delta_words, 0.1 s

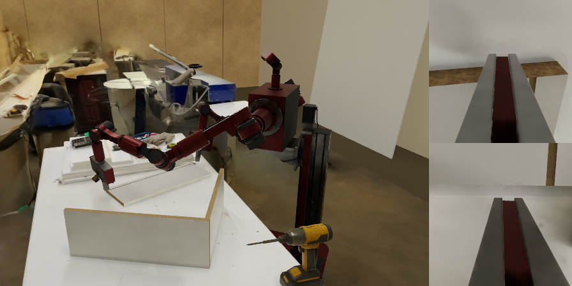R -96 817 1970, -15 98 -13, -64 0 77, 0. L -517 817 1619, 2 98 20, -63 -14 76, 0. Base. Head 28 45. Camera 865, 0 34 94, 100 0 0

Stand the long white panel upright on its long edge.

R down 2 near 1 tipaway 0 L left 1 tipaway 0 B500500500
